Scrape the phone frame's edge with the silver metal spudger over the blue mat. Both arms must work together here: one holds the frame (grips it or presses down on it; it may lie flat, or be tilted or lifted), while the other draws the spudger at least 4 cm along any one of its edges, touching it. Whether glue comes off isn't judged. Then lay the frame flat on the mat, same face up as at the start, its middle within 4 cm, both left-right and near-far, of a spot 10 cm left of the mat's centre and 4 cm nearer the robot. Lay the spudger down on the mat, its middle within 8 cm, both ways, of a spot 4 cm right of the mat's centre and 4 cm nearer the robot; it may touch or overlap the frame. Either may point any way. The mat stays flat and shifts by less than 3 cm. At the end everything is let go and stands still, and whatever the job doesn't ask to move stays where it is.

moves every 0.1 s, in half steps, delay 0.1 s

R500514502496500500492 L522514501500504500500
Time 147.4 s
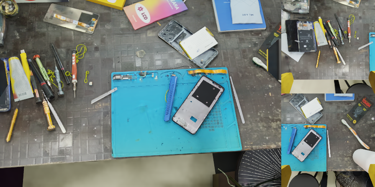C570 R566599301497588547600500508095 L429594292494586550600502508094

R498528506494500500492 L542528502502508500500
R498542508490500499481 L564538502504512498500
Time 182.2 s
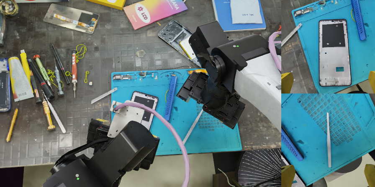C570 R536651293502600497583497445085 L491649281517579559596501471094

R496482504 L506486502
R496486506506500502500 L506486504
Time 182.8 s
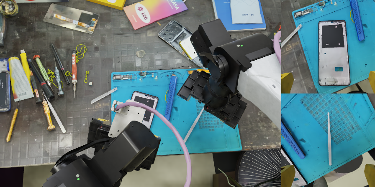C570 R536649293501600500584499445085 L492647281517579559596501471094

hold
hold
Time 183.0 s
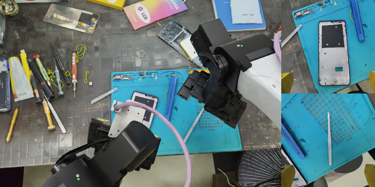C570 R536649293501600500584499445085 L492647281517579559596501471094

hold
hold
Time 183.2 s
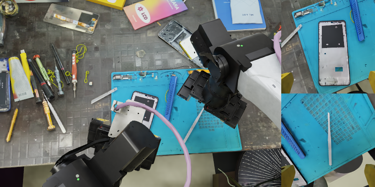C570 R536649293501600500584499445085 L492647281517579559596501471094

hold
hold
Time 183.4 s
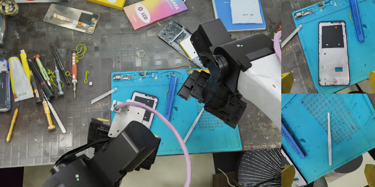C570 R536649293501600500584499445085 L492647281517579559596501471094

hold
hold
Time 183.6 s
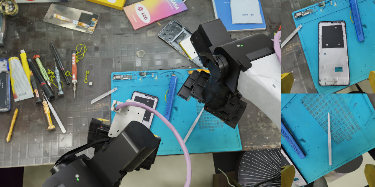C570 R536649293501600500584499445085 L492647281517579559596501471094

hold
hold
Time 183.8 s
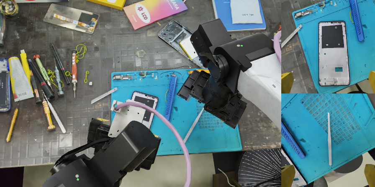C570 R536649293501600500584499445085 L492647281517579559596501471094

done
